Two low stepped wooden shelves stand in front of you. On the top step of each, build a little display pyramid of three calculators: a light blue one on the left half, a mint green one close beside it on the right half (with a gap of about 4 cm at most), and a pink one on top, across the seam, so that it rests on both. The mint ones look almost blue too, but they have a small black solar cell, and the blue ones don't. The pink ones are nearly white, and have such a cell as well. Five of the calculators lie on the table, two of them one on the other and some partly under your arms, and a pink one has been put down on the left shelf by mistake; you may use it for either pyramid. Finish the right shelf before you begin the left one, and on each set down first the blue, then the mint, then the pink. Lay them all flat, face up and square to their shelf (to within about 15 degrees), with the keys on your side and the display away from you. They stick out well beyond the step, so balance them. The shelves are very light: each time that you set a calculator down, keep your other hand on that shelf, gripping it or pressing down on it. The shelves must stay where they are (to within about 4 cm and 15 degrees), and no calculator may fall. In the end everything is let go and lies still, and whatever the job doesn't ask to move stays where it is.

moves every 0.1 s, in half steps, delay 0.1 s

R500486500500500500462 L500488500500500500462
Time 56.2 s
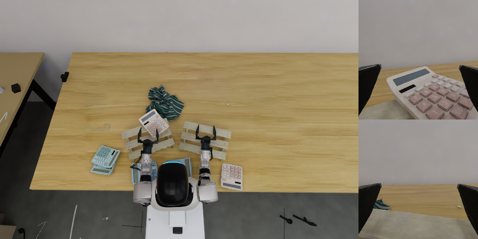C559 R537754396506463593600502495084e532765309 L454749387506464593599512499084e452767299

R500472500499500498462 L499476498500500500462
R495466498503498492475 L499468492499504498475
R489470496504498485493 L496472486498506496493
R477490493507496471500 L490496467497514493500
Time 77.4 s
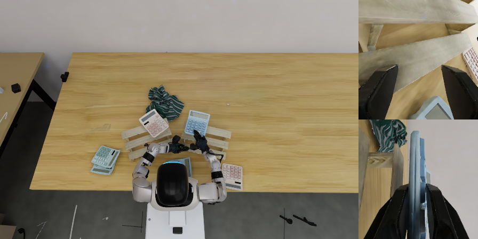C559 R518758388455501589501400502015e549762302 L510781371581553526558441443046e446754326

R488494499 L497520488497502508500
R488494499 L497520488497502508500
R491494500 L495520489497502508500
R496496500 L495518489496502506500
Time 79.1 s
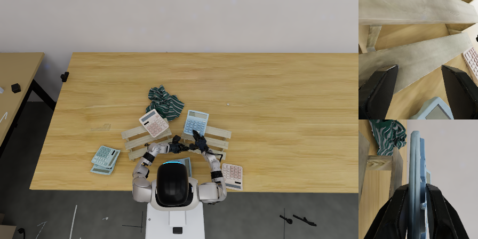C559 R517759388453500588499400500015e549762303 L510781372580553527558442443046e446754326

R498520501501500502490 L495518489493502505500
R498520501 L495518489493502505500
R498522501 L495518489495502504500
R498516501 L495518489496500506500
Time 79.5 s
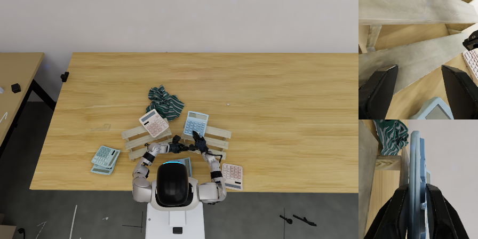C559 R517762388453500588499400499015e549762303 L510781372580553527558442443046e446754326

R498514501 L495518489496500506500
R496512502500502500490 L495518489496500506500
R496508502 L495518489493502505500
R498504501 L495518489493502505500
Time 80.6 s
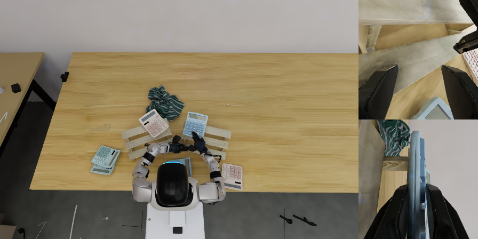C559 R516764388454500589499400499015e548763303 L510781372580553527558442443046e446754326

L495518489493502505500
L495518489493502505500
L495518489495502504500
L495518489496500506500
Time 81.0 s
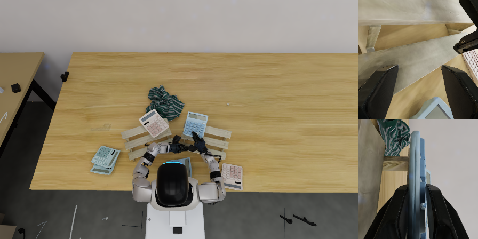C559 R516764388454500589499400499015e548763303 L510781372580553527558442443046e446754326

L495518489496500506500
L493518490496502506500
L493518490493502505500
L493518490493502505500
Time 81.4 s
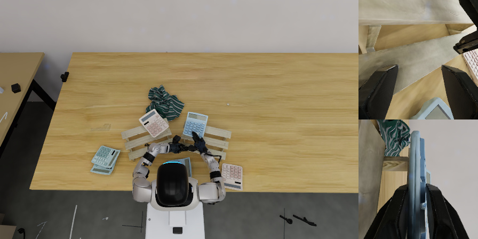C559 R516764388454500589499400499015e548763303 L510781372580553527558442443046e446754326

L493518490494500507500
L495518489496500506500
L493518490496500506500
L495518489493502505500
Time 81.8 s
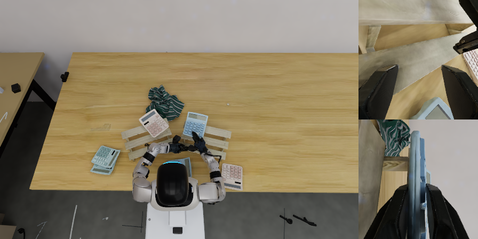C559 R516764388454500589499400499015e548763303 L510781372580553527558442443046e446754326

L493518490493502505500
L493518490493502505500
L493518490496500506500
L493518490496500506500
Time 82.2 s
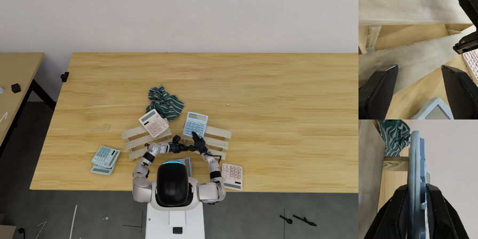C559 R516764388454500589499400499015e548763303 L510781372580553527558442443046e446754326

R500502500500500500531 L493518490496500506500
R500500500500500500531 L493518490494502507500
R500504500500500500525 L493518490494502507500
R500504500499500498507 L493518490494502507500
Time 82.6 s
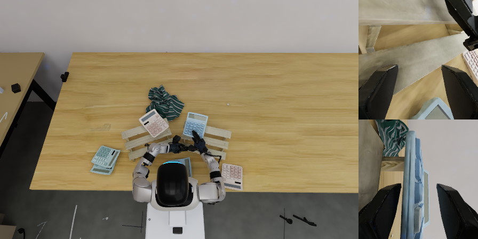C559 R516764388454499589500400498042e548763303 L510781372580553527558442443046e446754326

L493518490496500506500
L493518490496500506500
L493518490494500507500
R504500489 L493518490494502507500
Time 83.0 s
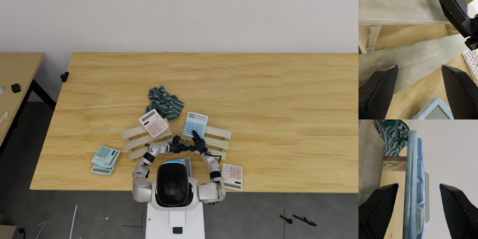C559 R516764388454499589499400499046e548763302 L510781372580553527558442443046e446754326

R511500480 L495518489493502505500
R522498460 L495518489493502505500
R533496446 L493516490495502504500
R535490441 L493498490496502506500
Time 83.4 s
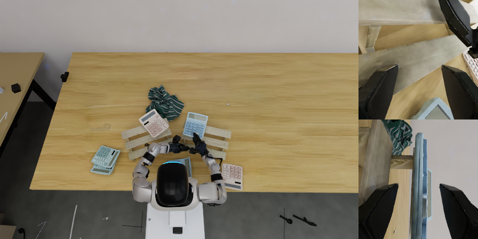C559 R518766384454501589498400500046e549763298 L510781372580553527558442443046e446754326

R532486443505498502500 L493480490496500506500
R524486455506496499500 L489456490496500506500
R518490466507494497500 L489430494499500503500
R511494471509490492500 L469438498509500505500
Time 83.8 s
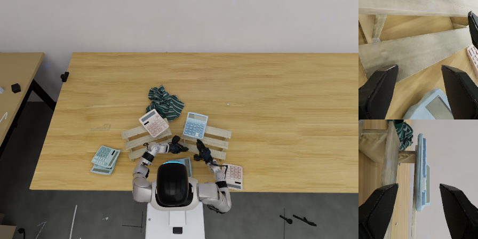C559 R523765374452500588497400498046e553761289 L507779370575561525563445445046e445753326

R509498470511488486500 L446458502516500511500
R507502471512486482500 L428484501519500518500
R508502473510488483500 L426494502520500520500
R507504477507490486500 L439494500518500516500
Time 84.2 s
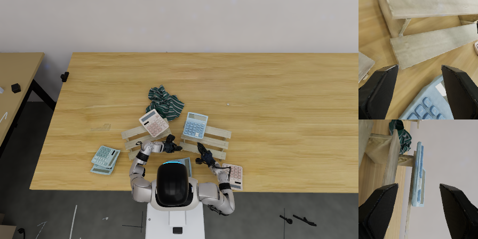C559 R523765369445499583489401491046e557758287 L495777370567567531569457442046e439751325

R507504477507490486500 L437496501518498516500e447482479
R507500477507488486500 L435496500519498518500e446478476
R508502479506490489500 L443496499518500516500
R509500476506488489500 L450494496518502516500
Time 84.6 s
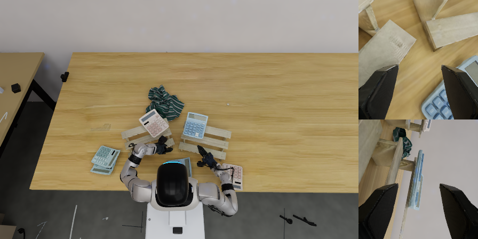C559 R523766365440500580483402487046e559756285 L482779369557573538575471441046e431749321

R508502474507488486500 L437496501520498520500
R510502478505490487500 L440494502517498519500
R510500478505490487500 L442492501518498521500
R508498474507486486500 L435490502519496522500
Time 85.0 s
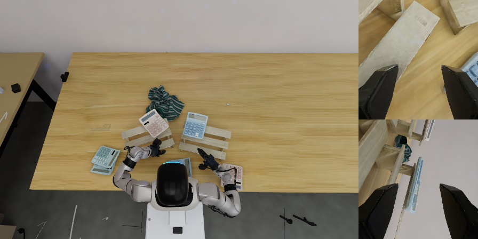C559 R524766361433501574477404482046e562753284 L470781367546577544579487440046e424746315

R508500479506488489500 L442490501518496521500
R507498477506488489500 L441486504518496521500
R510498474505486487500 L435488500518494525500
R510500478503490488500 L442488501516494521500
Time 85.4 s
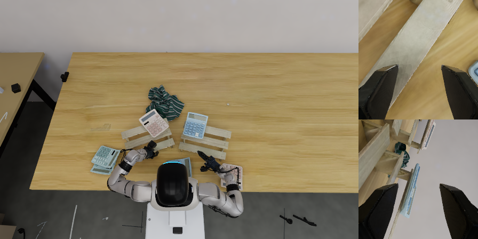C559 R524766357428503569473407477046e564751284 L460782366534580549581501442046e420743311

R510496478505488487500 L444484501517494523500
R508496474505486487500 L435484500519494529500
R510496478503488488500 L445484500517494523500
R507496477504488489500 L445482500518494525500
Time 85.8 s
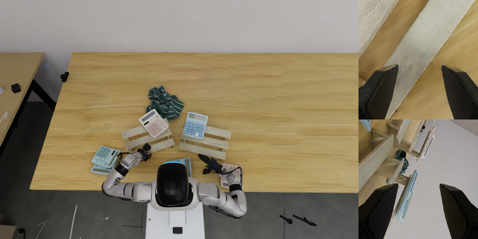C559 R524766353422507563468409471046e566747283 L448783363518582554582518445046e416740305

R508494474503484488500 L437480497517492530500
R508496479503488488500 L447482499513494525500
R510494478503486488500 L447478499514494527500
R510492474503484488500 L439478494516492532500
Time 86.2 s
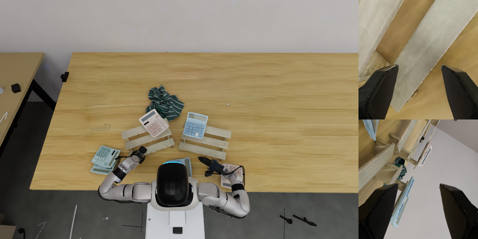C559 R524765349417511555466412466046e569743283 L438782361502580559579535450046e414737300

R510492467502480484500 L423478483516488541500
R510490467502480484500 L425474483516488541500
R510490467502480484500 L425470483516486541500
R510490467504480483500 L424470481515486544500
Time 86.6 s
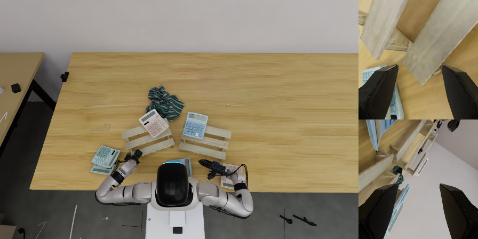C559 R525764343412519544463416461046e571738283 L425781356478575562572556458046e413734295

R508488468503478486500 L427468484515486544500
R508488473503480486500 L432470484513488540500
R509490481500486489500 L449476489511492530500
R508492483500490491500 L457478492509494526500
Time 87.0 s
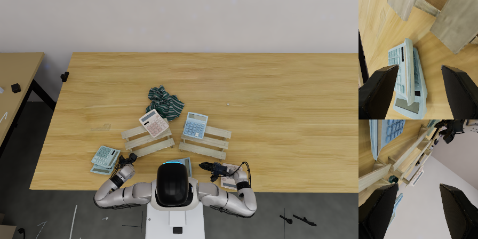C559 R525763338409524534462419455046e572734283 L415779352459566563561571465046e412733291

R509492485501492493500 L465478496510494522500
R508494488501492493500 L466482493506494519500
R509494492501494493500 L472484495507496516500e497486497
R508496494499494494500e506474504 L478486499506496515500e497486499
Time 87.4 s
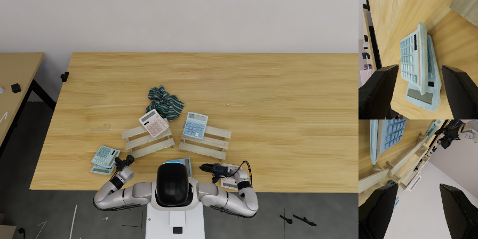C559 R526762335408527528462420453046e573731283 L409777350449559563553579469046e412733289

R509496496499496494500e506474504 L484490498506498508500
R507496497 L489498494502496505500
R505494496499500498500 L485494496503496507500
R505492498501498497500 L482492499504496509500
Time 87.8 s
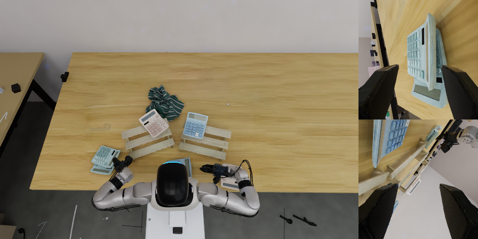C559 R526762333408530524461421452046e574728283 L406776348444553563548583472046e412731289

R506492499 L484494498503498507500
R507496501 L488494499502498505500
R507498501 L495494502
R508500503 L497494503
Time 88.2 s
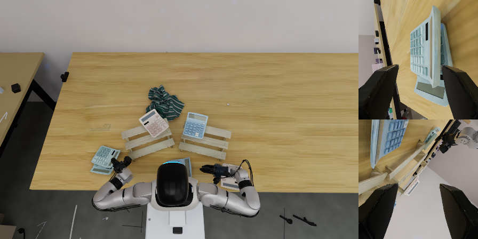C559 R526761332408530523462422451046e574727283 L404776348442552562546585473046e412731289

R508500503 L497496503
R506500504 L499496503
R503500503 L499496503
L499496503
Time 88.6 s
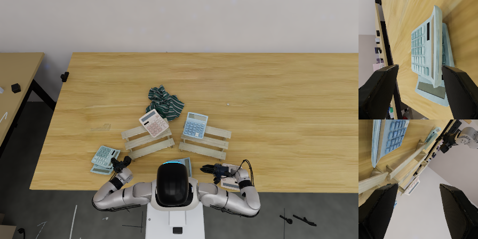C559 R527761333408531524461422451046e574727283 L404776348441551563546585473046e412731289

L499496503
hold
hold
hold
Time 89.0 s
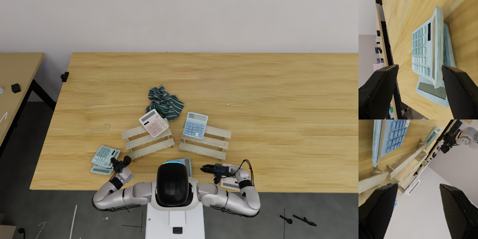C559 R527761333408531524461422451046e574727283 L404776348441551563546585474046e412731289

hold
L497508503
L493516505
L485536511501500502500
L482550514
L485540511
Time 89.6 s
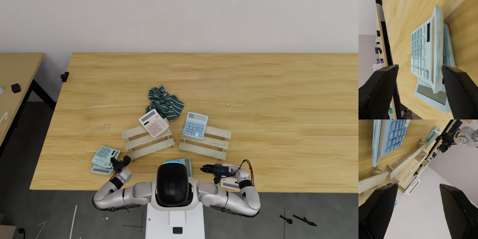C559 R527761333408531524461422451046e574727283 L402780350441550563546585475046e412733290

L485534511
L484530514
L488524512
L485520511501500502500
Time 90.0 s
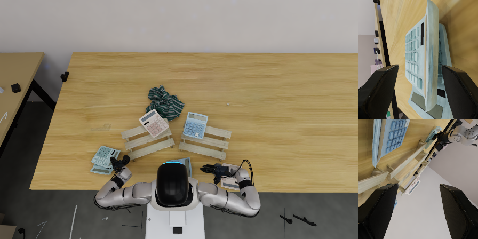C559 R527761333408531524461422451046e574727283 L399784352441550563545586475046e413735291

L487514515
L486512517
L489510514
L491508510
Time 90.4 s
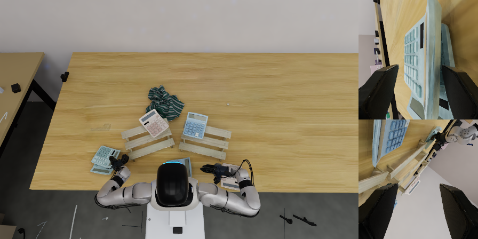C559 R527761333408531524461422451046e574727283 L396786355440549563545586475046e413737293

L491508510
L492506512
L490506513
L493506510
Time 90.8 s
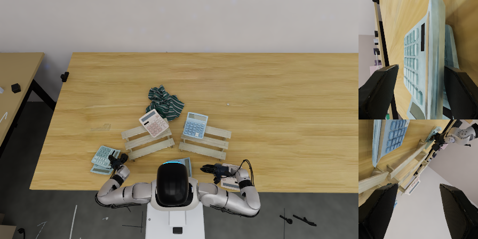C559 R527761333408531524461422451046e574727283 L395787357440549563545586475046e414737294

L498504505
hold
hold
hold
